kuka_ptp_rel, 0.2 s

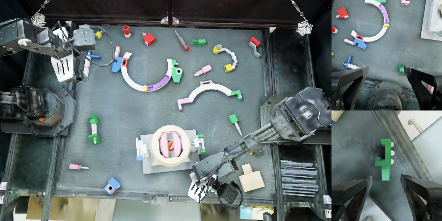R joints 31 21 10 15 65 -123, -250 -150 43, -14 -22 -97, -85 53 0, 43. L joints 17 -35 20 -1 86 1, 66 253 303, 9 -32 -94, -96 -27 1, 59. Camera -254 -10 1008, 27 1 -96, 4 -100 0

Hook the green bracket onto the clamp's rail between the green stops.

R: PTP_REL {A1 0.22, A2 0.40, A3 0.34, A4 0.11, A5 -0.78, A6 -0.03}
R: GRIP(42.5)
